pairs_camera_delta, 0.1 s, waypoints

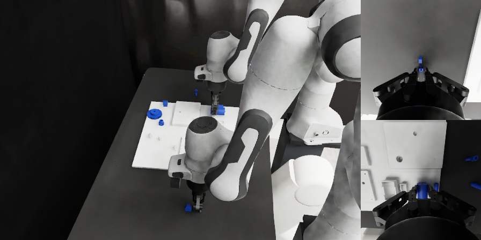R 142 -48 1372, 1 77 64, 9 -64 77, 31. L 54 261 1012, 0 76 65, 11 -64 76, 12. Camera 880, 0 -77 -64

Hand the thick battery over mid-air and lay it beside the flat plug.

R: position x=-1 y=-17 z=-15 rotation rx=+0.0 ry=-0.2 rz=+0.1 grip=-30 | L: position x=+1 y=+4 z=+4 rotation rx=-0.1 ry=+0.2 rz=+0.0 grip=-9
